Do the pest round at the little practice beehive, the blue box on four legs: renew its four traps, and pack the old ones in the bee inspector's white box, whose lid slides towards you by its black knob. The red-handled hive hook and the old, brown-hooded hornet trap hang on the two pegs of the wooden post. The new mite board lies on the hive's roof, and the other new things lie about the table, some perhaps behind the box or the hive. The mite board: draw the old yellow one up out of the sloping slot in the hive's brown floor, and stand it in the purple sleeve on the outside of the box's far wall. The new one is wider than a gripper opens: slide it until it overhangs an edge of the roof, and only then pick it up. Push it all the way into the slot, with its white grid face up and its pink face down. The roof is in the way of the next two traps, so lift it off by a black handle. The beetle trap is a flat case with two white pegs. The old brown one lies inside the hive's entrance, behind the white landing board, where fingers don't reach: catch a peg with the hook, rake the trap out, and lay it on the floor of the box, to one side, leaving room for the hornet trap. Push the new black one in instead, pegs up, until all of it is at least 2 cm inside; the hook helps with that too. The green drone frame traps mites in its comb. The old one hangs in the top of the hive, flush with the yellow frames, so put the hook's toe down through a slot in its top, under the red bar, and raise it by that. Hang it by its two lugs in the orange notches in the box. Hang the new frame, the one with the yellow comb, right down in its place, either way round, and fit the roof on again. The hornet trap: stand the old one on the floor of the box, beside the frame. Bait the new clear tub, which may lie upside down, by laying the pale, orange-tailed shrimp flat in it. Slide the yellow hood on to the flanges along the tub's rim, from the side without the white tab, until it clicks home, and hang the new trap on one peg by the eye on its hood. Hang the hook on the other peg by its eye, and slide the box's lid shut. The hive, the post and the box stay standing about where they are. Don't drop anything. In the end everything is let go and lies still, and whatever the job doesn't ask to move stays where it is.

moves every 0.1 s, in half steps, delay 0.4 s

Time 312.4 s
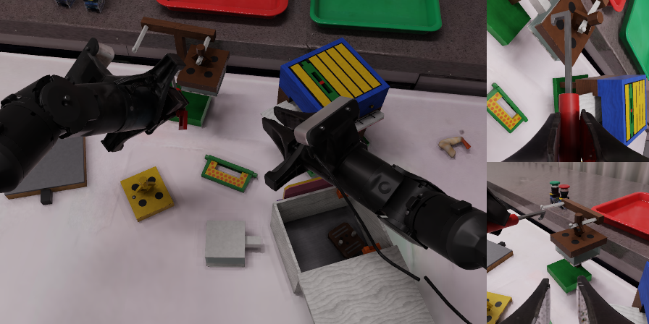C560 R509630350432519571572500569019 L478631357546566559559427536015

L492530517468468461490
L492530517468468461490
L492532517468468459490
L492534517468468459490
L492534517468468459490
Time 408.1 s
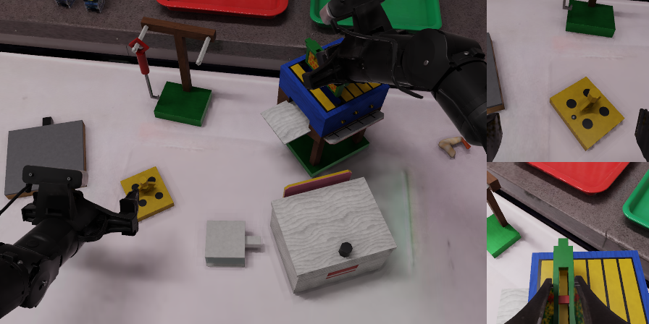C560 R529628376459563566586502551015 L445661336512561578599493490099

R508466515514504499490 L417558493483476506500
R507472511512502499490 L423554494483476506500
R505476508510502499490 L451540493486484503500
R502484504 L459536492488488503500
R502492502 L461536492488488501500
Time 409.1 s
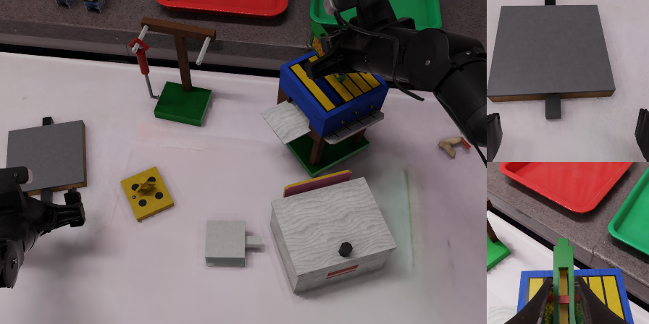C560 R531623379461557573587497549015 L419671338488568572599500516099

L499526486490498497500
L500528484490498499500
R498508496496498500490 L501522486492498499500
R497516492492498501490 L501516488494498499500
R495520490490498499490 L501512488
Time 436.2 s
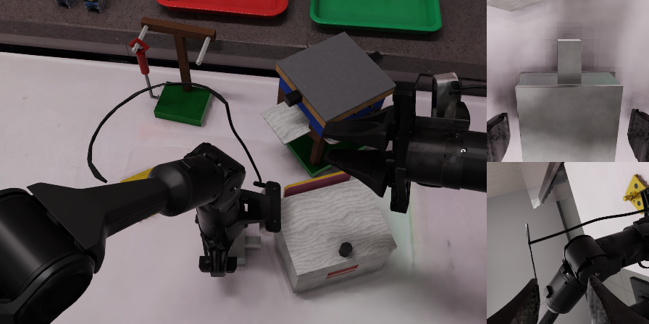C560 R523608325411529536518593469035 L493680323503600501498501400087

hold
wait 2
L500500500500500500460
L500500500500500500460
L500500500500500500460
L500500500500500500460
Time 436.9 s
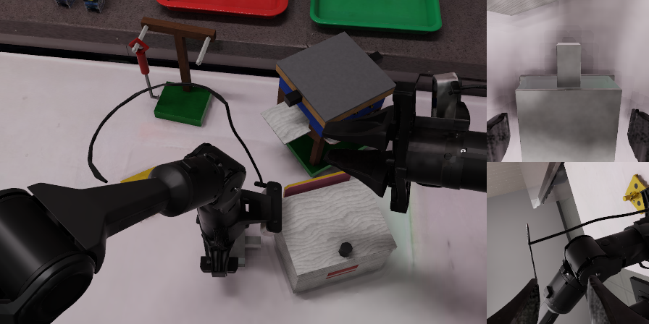C560 R523608325411529536518593469035 L493680323503600501498501400087

L500500500500500500460
L500500500500500500460
L500478498
L500458498
L498432498506502497490
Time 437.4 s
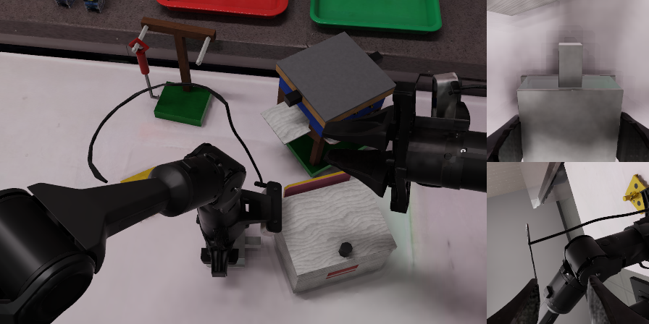C560 R523608325411529536518593469035 L493680323503600501498501400062

L496412498510502495490
L494412501525506487490
L490420501537508484490
L492430505544510479490
L499436510548510475490
L506436516547510473490
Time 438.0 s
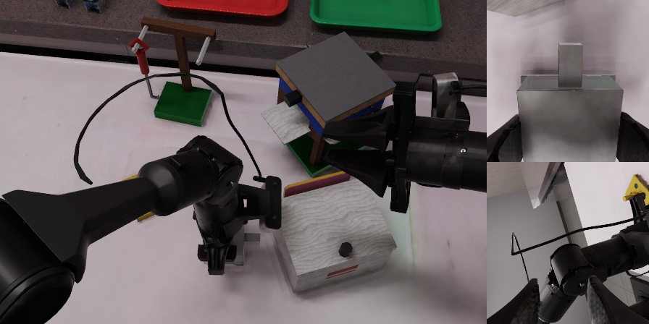C560 R523608325411529536518593469035 L493670322506600504497504400062

L512434517549512471490
L518432518549512469490
L524430520549514467490
L530430519549516465490
L534428519548516463490
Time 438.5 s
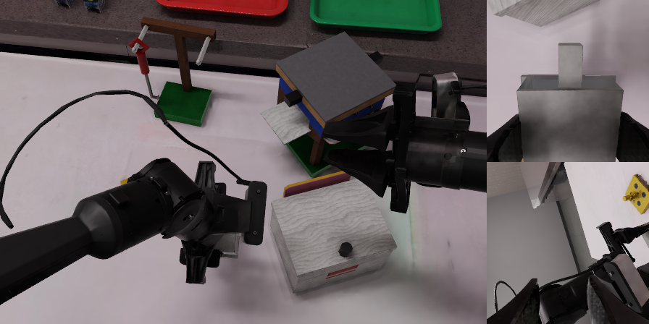C560 R523608325411529536518593469035 L491659320521593529491531405062

L536428516548518463490
L538426514546518463490
L540426514546520463490
L542426514546520461490
L544426520544522459490
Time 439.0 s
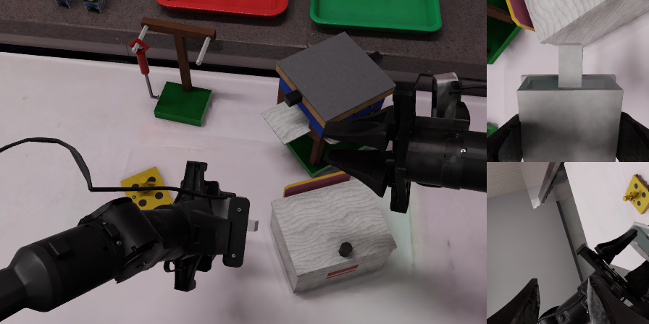C560 R523608325411529536518593469035 L493650320541577549491557418062

L547424523544522459490
L549420531544524457490
L552416535541524453490
L555408545539524454490
L553404549539524452490
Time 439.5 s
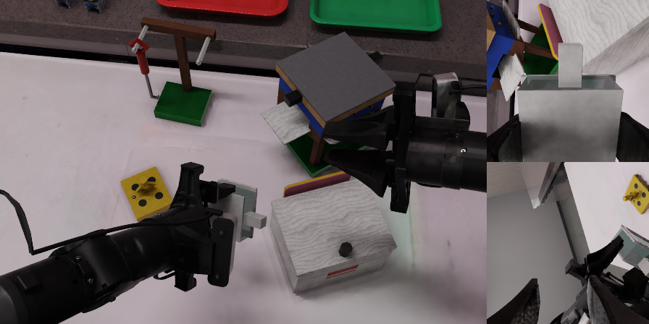C560 R523608325411529536518593469035 L497643322559555559493576436062

L550392551537522454490
L548376553539522452490
L541380544536518458490
L532392535530516463490
L522416520521512470490
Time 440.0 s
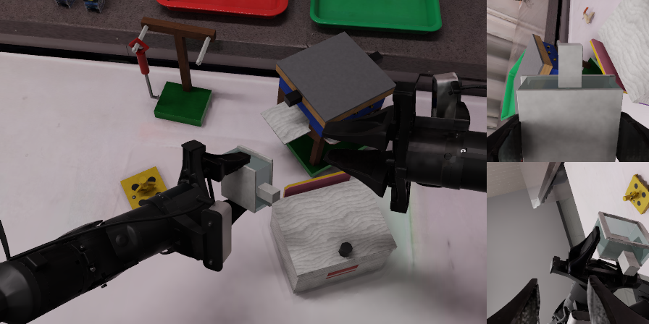C560 R523608325411529536518593469035 L503633330575528560503589454062

L517434510516510476490
L514446503510508479490
L512448501508506481490
L512448503508506481490
L512448503508506481490
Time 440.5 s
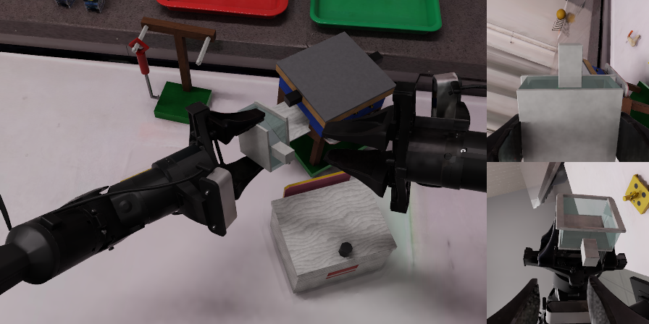C560 R523608325411529536518593469035 L507623337581511557512593465062

L510456501508506483490
L508470497507504487490
L504482498503502492490
L502492498
L500496502
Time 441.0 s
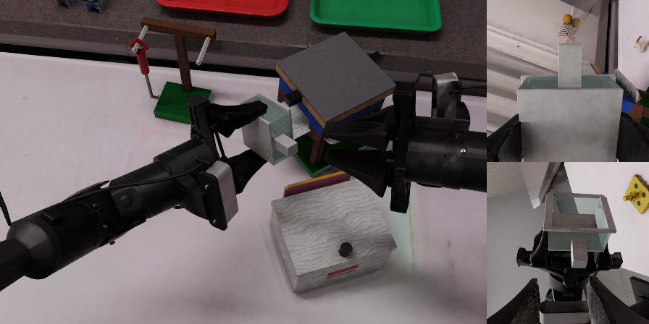C560 R523608325411529536518593469035 L508618337583506556516593467062

hold
hold
hold
hold
hold
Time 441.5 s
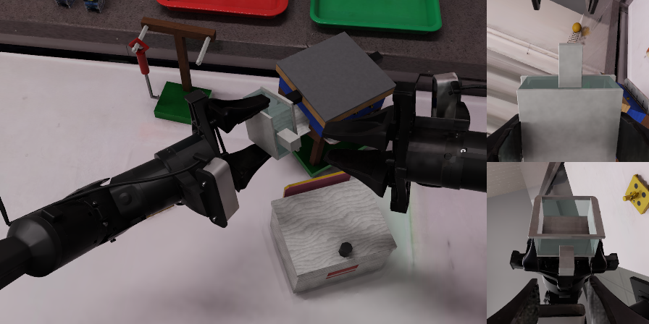C560 R523608325411529536518593469035 L509616337583502555519593468062

R484506504
R471512507
R473512509
R473508511498502500500
R475506513
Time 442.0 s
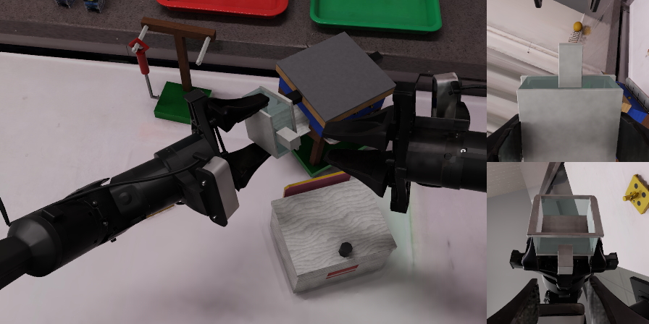C560 R523608325411529536518593469035 L509616337583502556519593468062

R477506512
R479504510
R487500507
R487498509
R487498509
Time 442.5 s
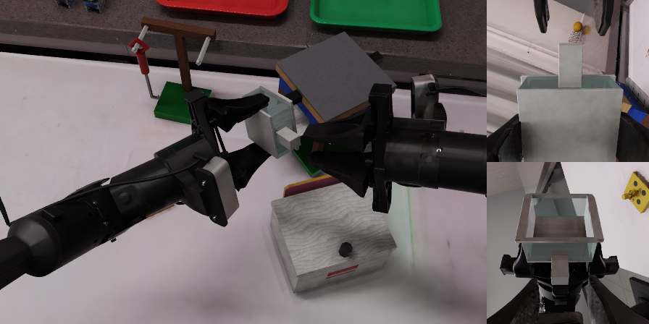C560 R518611326411530535519593467035 L509616337583502556519593468062

R485500512
R485500510
R489498507
R494496505
R498494502
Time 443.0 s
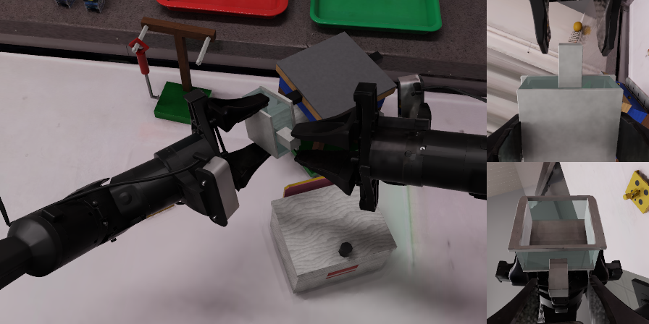C560 R515612328411530535518592466035 L509616337583502556519593468062

R498492502
R498494502
R498494502
R498494502
R498496500
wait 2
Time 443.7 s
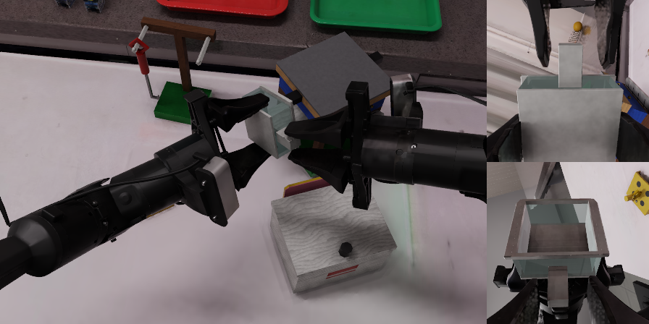C560 R514612328411530535518592466035 L509616337583502556519593468062

hold
hold
R502498498500500500465
R502498500500500500465
R500498500500500500479
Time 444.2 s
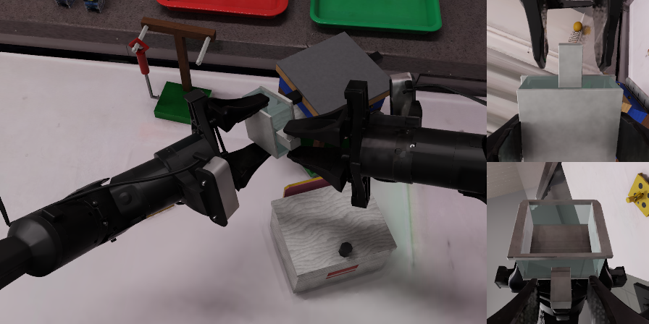C560 R514612329411530536518593467035 L509616337583502556519593468062

R500500498500500500487
R500500498500500500487
R502500498500500500487
hold
hold
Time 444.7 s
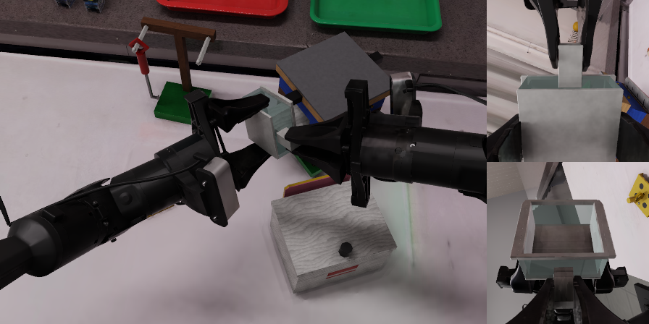C560 R514612329411530536518593467014 L509617337583503556519593468062

hold
hold
L500498498500500500519
L500498498500500500519
L500500500500500500516
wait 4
L483502488
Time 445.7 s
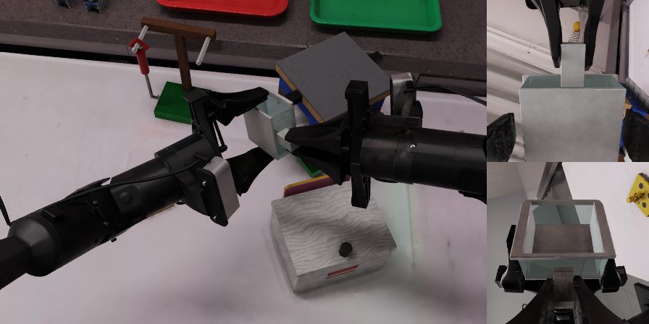C560 R514612329411530536518593467014 L509616337583502556519593468079

L465504477
L441514474493494495500
L425524476487488491500
L440524484487488493500
R491500493504498496490 L446528500483482488500
R484500486507498491490 L447530514480476482500
R474504479516496478490 L440534520475470476500
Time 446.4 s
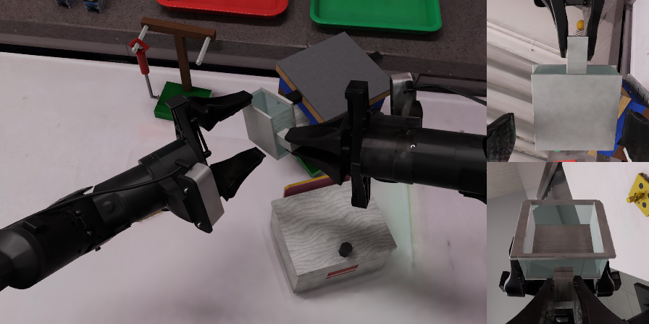C560 R514612329411530536518593467014 L501616335581501558523592467079

R467510475523496469490 L434536523475468474500
R465516477531496465490 L434534523475468476500
R466516483534498462490 L434534523475468476500
R465518490538498462490 L436536523475468476500
R465520496540500462490 L436536521475468474500
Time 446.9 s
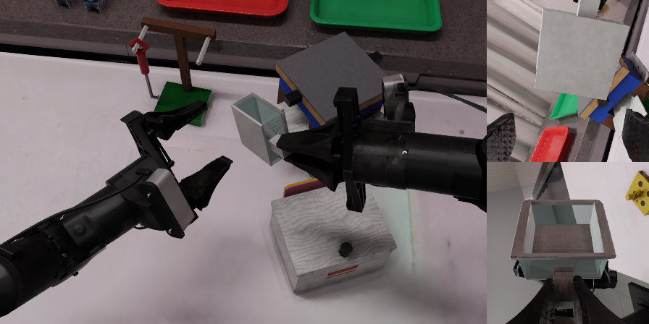C560 R509612324413534535527593474014 L490621337570500571540583461079

R468518503543500465490 L436536521477470476500
R471516509545502467490 L438538522475470476500
R471518513549500467490 L440540522475470476500
R471522515551500467490 L440544522473470477500
R472526519553500468490 L438550522472470479500
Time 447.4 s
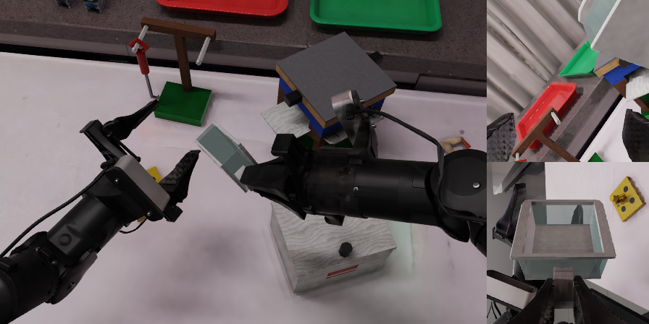C560 R500616317419546536549587498014 L476625342551501586563568462079

R472530525553500468490 L438552521472472479500
R473536529555500470490 L440552520472472481500
R471536531557498472490 L442550522472472481500
R471534533560496474490 L442548524472472481500
R473532533564494475490 L442542526474472479500
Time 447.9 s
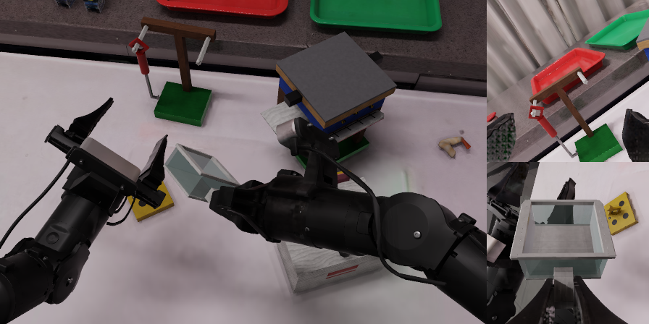C560 R491622313425551542563574524014 L463629347529506595582549472079

R473532533566492475490 L444540526474472479500
R473532533566488477490 L444540526474472479500
R471534531566484481490 L444540526474472479500
R467534528565480485490 L444540524474474479500
R460536524561474490490 L446540524474474481500
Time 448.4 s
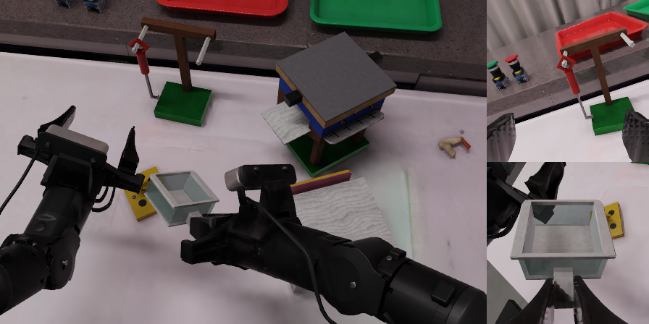C560 R485635311431554549572552545014 L449636352508519598595530486079

R456536521559470492490 L446538524474476481500
R460510518550474499490 L463532516479484488500
R455508515547472505490 L469532513481488492500
R451512513547468507490 L469532513481488492500
R451512511545466507490 L471530513481490494500
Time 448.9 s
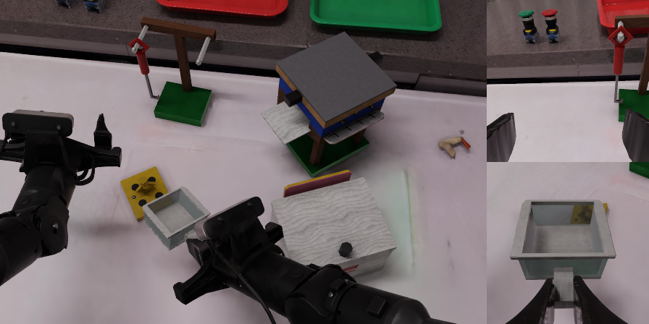C560 R483653313435554553572523565014 L436641356490534593599510507079

R449518509541464512490 L475528511481492494500
R447518512538464516490 L481528508481494496500
R449498509532470519490 L489526507484500500500
R452484507528476521490 L498520502488504505500
R454472507525480526490 L504518500491508507500
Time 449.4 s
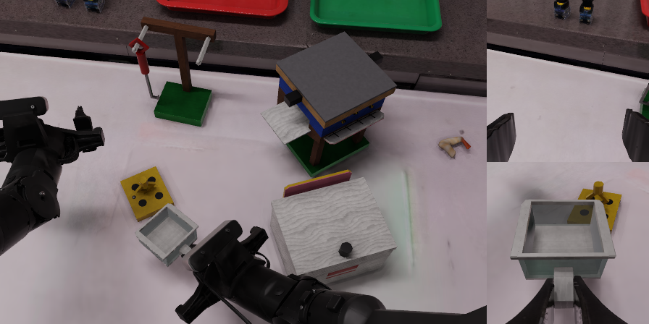C560 R480667313432553550562507578014 L429644359482544588598499521079

R457470509525482526490 L508514499493510509500
R461472508523484524490 L508514501493510509500
R460460506523486524490 L508514501493510509500
R462450504521486524490 L508512501495508507500
R466448503518486522490 L506506499496506504500
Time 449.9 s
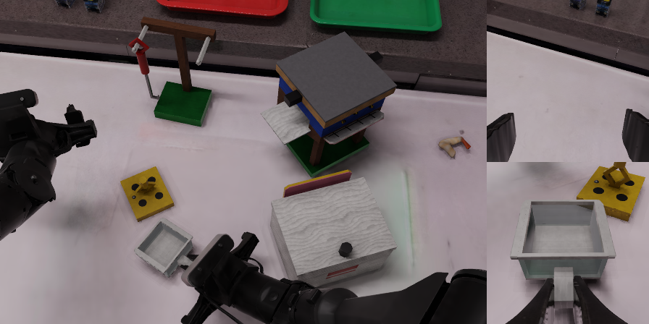C560 R478679314429552546556502583014 L426645360479548585597496526079

R466448502516488522490
R466448502516488522490
R466446502516488522490
R468448503516488522490
R476462502512492517490
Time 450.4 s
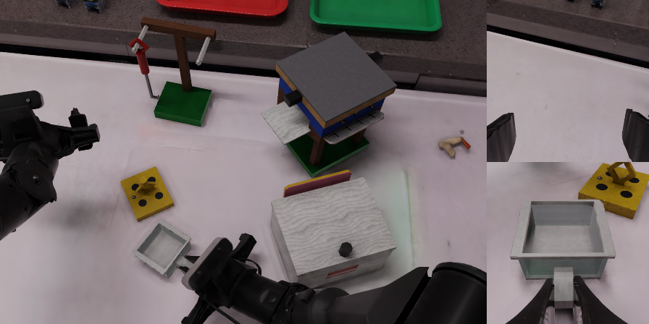C560 R477681314428551547555501584014 L427647360481550584598500522079

R484478504507496509490
R494494503502500504490
R496500502500500500490
R498504502498500498490
R498504504498502498490
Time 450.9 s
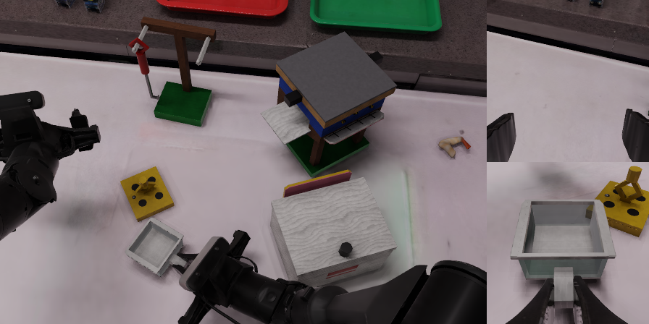C560 R474678314423545545551500586014 L427647360481550584598500521079

R498504504
R498502502500502500490
hold
hold
hold
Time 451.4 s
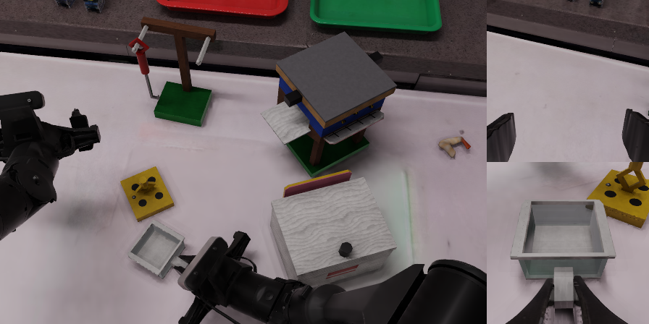C560 R475681314425550544551500586014 L427647360481550584598500521079

hold
hold
hold
hold
hold
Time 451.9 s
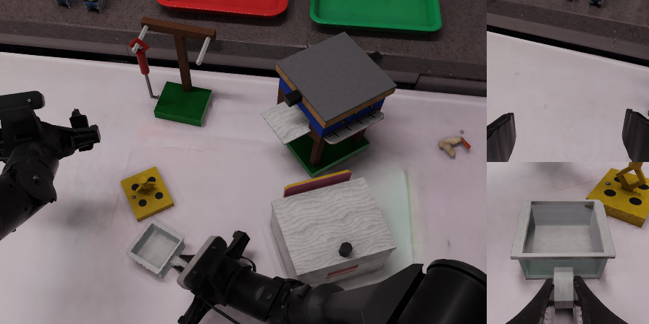C560 R475681315426550545552500586014 L427647360481550584598500521079

hold
R500498500500498502521 L500500500500500500460
R500498500500498502521 L498500500500500500460
R498498498500498502516 L500500500500500500469
L500500500500500500488
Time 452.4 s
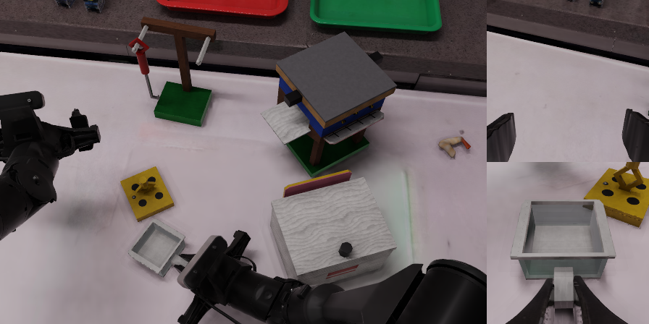C560 R475681315426550545552500585014 L427647360481550584598500521079

hold
hold
hold
hold
R514486495
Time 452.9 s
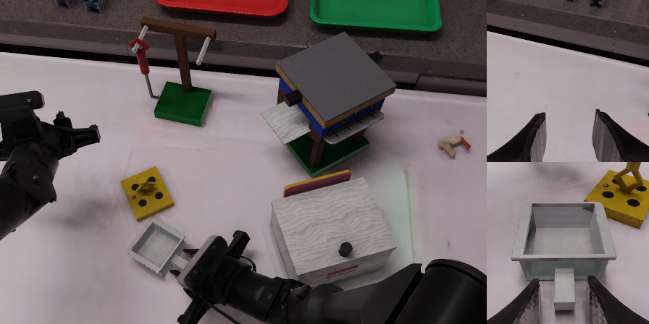C560 R475681315425549545552500586033 L427647360481550584598500522034

R525470487
R540448482502502498500
R546430481506502495500
R547434483506502495500
R552436493505506491500
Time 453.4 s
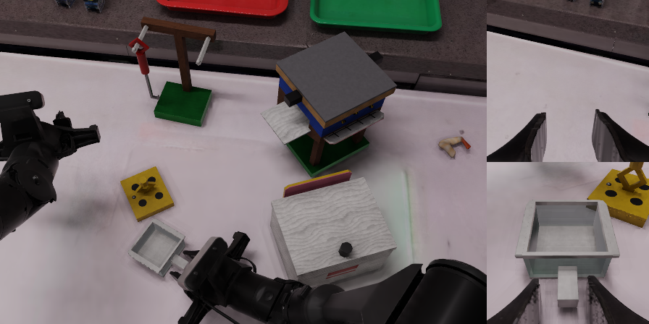C560 R476680313425549544551501586033 L427647360481550584598500522034

R557438502507508491500
R559440506509510489500
R564442516509512489500
R567446523507516487500
R569448529505516487500
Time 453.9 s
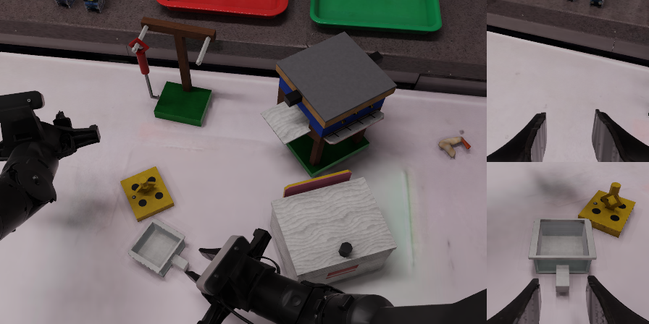C560 R484665310426548547552496585033 L427647360481550584598500522034

R572458535503518488500
R576466538501520486500
R577472540501520486500
R553484529499514488500
R554490533497516488500
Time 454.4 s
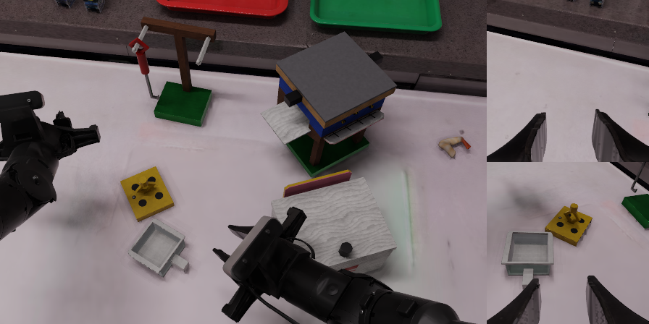C560 R496651315433548557558487580033 L427647360481550584598500522034

R560490540495520488500
R573490549495522486500
R554494537495516490500
R554502535491516489500
R562506538489518487500
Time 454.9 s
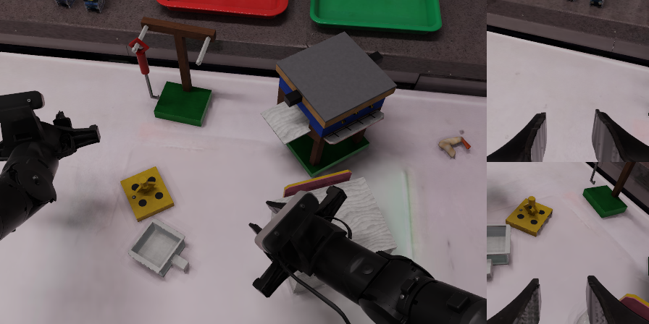C560 R509647322443552564566482573033 L427647360481550584598500522034

R575508545486522483500
R558508532489516487500
R557514530487516487500
R566522531485516488500
R578526538480518486500
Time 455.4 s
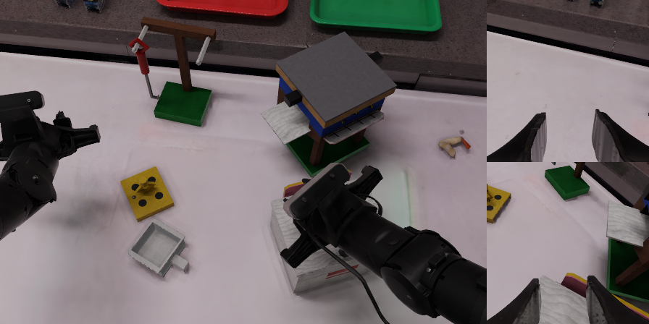C560 R521645330456558569574480565033 L427647360481550584598500522034

R557528526483514490500
R555534524479514490500
R561540524477516490500
R576544530473518489500
R556538520477512490500
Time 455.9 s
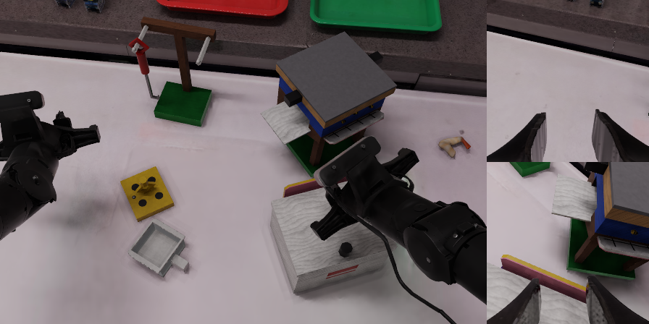C560 R534646337468565569579478557033 L427647360481550584598500522034

R556540516477510490500
R562544516473512493500
R574548520469516493500
R554540513476512497500
R553540511474512497500
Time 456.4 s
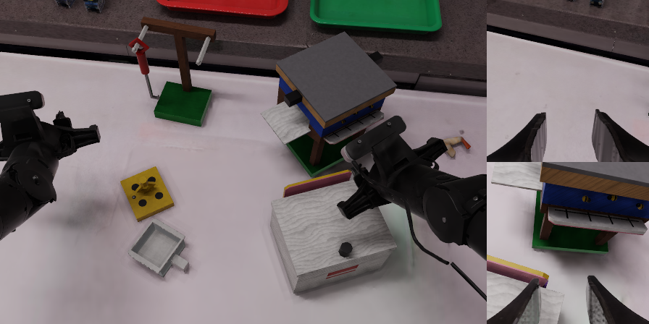C560 R546650343479573565583478551033 L427647360481550584598500522034

R560544512472512499500
R572548515468514499500
R551540505474508499500
R549540505472508501500
R555542508472508503500
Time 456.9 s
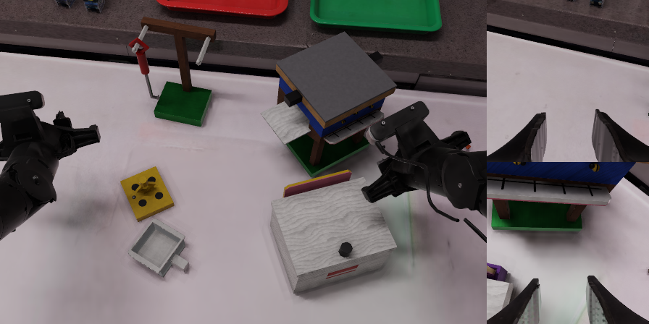C560 R559655348488581558587481545033 L427647360481550584598500522034

R568546511468510505500
R572546513469510507500
R568546513469508507500
R566544513469508509500
R538532500475504509500
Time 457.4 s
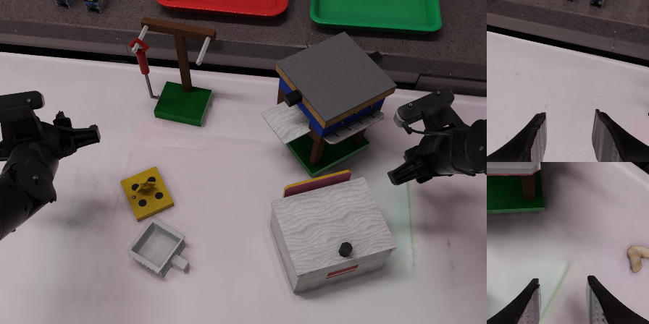C560 R573661354493587549591485540033 L427647360481550584598500522034

R532526499479502510500
R528522499481500510500
R528520503483500512500
R524518500483500512500
R516514494485500512500
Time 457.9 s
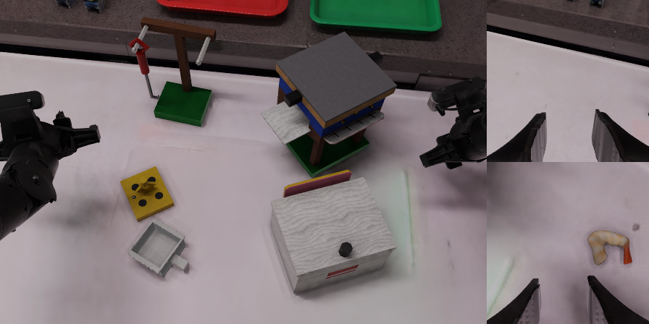C560 R586668360494592539593491535033 L427647360481550584598500522034

R505508487485498510500
R499506486487498509500
R497506486487498509500
R497506488487498509500
R499506488487498509500
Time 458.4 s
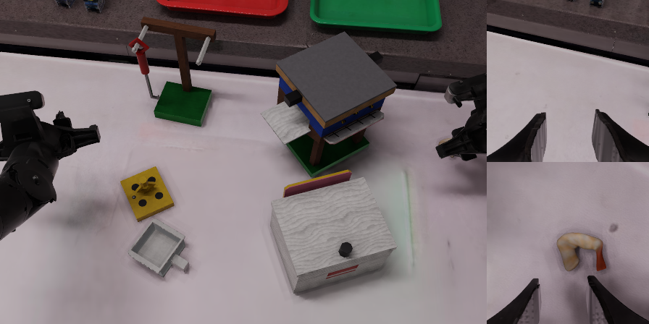C560 R594671365493593536594494534033 L427647360481550584598500522034

R499504488489498509500
R497504486489498511500
R492502483489498511500
R486500479489498509500
R482498478489498509500
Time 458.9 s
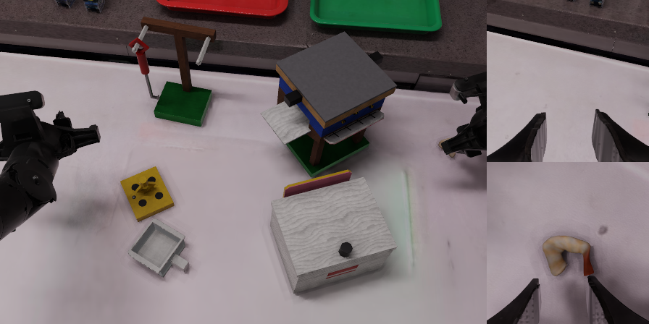C560 R597672367493593535594494533033 L427647360481550584598500522034

R482498478489496509500
R482498478489496509500
R482498480489496509500
R484498482491498507500
R489498487492498505500
R493498491
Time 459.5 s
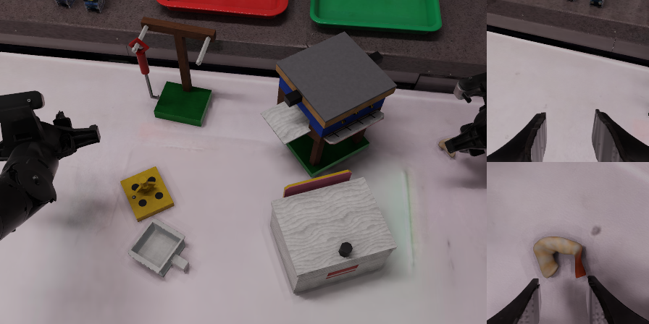C560 R598673367492594534594496533033 L427647360481550584598500522034

R495498494
hold
hold
hold
R498516504500496500493
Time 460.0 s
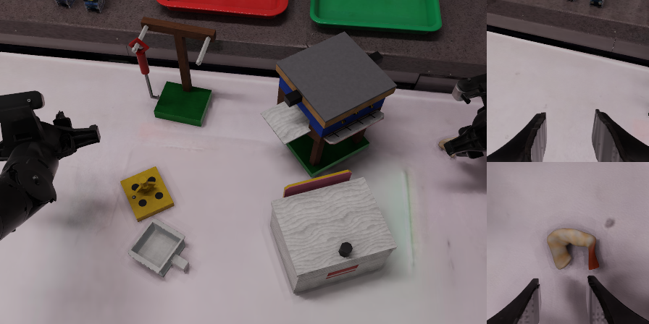C560 R596673365489595530594500534033 L427647360481550584598500522034

R497530506500494500493
R497530506500494500495
R499534510
R499532512500496500500
R499532512
R499526512
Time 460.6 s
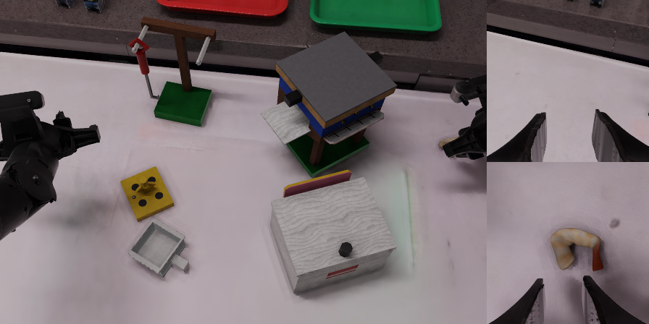C560 R595675365488595529593501537027 L427647360481550584598500522034

R499518510
R499516512504498500500
R499516514
R497520514
R499518512
